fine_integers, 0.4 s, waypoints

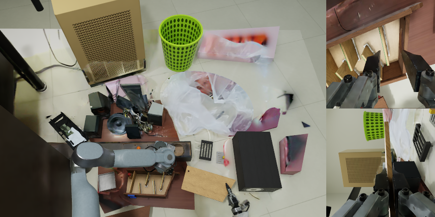R 345 -352 132, 95 30 3, 3 0 -100, 5. L 395 2 183, 0 0 -100, -38 -93 0, 28. Camera 74 -16 1528, 48 3 -88, 2 -100 -2
34527,-35219,13197,-13200,9574,-9965,505,39505,217,18319,-30790,6008,-40,2752

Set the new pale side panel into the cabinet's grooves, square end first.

35209,-30684,11473,-13858,8173,-8629,0,39506,217,18318,-30789,6002,-50,2820
